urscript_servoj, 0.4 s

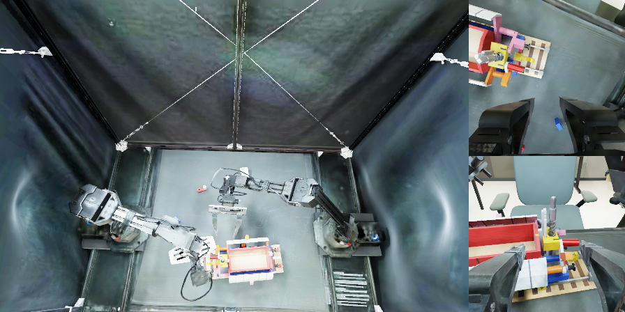R joints -20 42 -16 76 101 -121, -44 28 181, -99 5 -13, 4 100 3, 61. L joints -19 0 1 -3 88 49, -119 136 231, -5 3 -100, -36 93 5, 31. Camera -229 15 1235, 45 -1 -89, 2 -100 2
servoj([-0.3504, 0.7273, -0.2776, 1.3251, 1.7654, -2.1061]) # right
rq_move(4) # right
servoj([-0.3241, -0.0021, 0.0231, -0.0609, 1.5404, 0.8618]) # left
rq_move(130) # left

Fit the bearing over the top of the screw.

servoj([-0.2391, -0.1445, 0.2779, -0.1044, 1.4853, 1.2712]) # left
rq_move(79) # left
